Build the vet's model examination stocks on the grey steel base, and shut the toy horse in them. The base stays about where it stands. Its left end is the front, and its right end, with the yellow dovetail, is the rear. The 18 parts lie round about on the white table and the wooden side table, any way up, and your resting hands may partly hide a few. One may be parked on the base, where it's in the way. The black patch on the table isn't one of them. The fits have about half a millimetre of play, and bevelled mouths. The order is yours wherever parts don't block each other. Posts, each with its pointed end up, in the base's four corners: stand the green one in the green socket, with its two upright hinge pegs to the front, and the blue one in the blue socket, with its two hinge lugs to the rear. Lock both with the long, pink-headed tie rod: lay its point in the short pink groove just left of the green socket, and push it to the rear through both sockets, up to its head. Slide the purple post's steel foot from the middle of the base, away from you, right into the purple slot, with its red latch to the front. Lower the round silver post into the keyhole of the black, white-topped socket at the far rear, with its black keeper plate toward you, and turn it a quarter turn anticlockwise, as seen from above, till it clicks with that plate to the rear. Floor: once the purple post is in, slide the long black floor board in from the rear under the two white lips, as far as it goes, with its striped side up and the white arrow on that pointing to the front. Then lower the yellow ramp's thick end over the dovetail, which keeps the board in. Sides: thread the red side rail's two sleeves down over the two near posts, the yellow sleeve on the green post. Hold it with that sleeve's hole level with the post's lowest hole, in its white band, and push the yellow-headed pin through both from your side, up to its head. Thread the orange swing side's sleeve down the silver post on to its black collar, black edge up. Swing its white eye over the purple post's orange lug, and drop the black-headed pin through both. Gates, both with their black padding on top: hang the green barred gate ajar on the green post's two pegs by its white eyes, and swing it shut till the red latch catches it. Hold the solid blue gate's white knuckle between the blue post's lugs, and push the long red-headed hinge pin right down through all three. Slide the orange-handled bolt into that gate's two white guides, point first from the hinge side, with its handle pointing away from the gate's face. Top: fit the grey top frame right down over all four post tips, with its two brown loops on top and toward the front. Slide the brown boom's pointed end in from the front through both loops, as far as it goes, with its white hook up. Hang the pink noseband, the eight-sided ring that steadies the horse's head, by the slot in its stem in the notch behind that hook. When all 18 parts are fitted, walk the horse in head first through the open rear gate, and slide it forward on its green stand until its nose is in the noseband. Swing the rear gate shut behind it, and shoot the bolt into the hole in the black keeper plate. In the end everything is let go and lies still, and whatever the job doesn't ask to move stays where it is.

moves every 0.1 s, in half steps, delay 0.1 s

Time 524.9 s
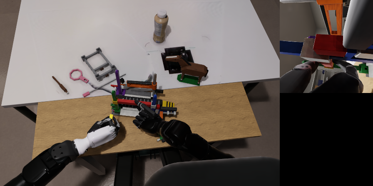C563 R493688331431481570490598517022e574694269 L470688316513533593599497487010e397666237

L511498515502504500493
L511500513
L507500509
L506500504
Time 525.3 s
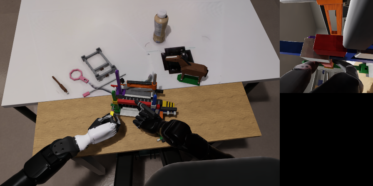C563 R493688331431481570490598517022e574694269 L471688317514533593599497486010e398666239

L504502500
Le498494506
Le498494506
hold
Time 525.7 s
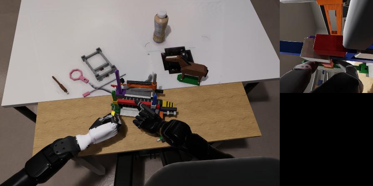C563 R493688331431481570490598517022e574694269 L473688317516533593599497485010e398666240

hold
hold
L500496506
L497494512500496502493
L497494512
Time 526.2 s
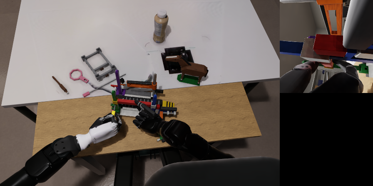C563 R493688331431481570490598517022e574694269 L472688319514532594599497486010e398666241

L502498504
hold
hold
hold
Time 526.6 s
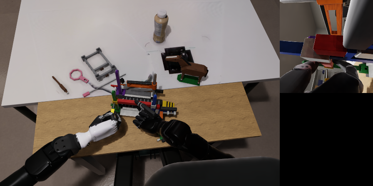C563 R493688331431481570490598517022e574694269 L472687319513533594599498487010e398666241

hold
L500504494
L501506488
L501504488
L501504486
L499506486502500502493
L499504488e492486499
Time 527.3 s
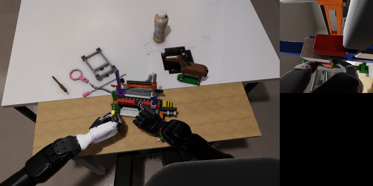C563 R493688331431481570490598517022e574694269 L472688317513532594599498487010e398665240

L500504496e493486508
L502500506
L501496512
L501498512
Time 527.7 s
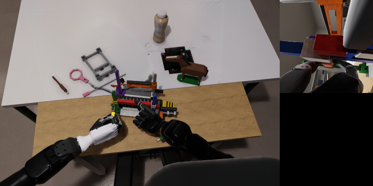C563 R493688331431481570490598517022e574694269 L472688318512532594599499487010e397664241

L502498506
L506498502
L504500498
L504500498
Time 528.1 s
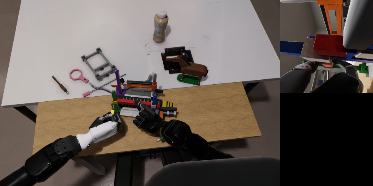C563 R493688331431481570490598517022e574694269 L472688318512532594599499487010e397664242

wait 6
L502498502498502500493
L504496502
L502496506
L500500506
